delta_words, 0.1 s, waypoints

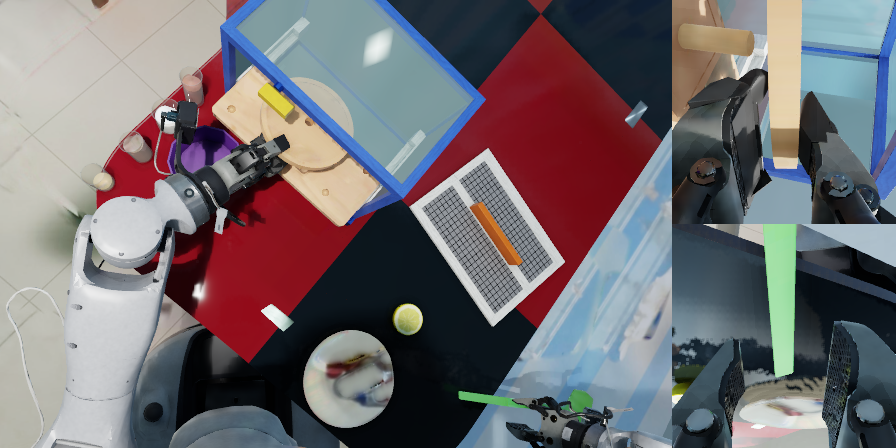R 547 777 -286, -30 95 8, -26 0 -97, 39. L 56 627 185, 77 24 59, 19 -97 15, 12. Camera 846, 22 97 11, 97 -22 0

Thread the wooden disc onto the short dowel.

R right 0 tipaway 0 close 1 L right 1 down 11 near 3 tipaway 0 close 12
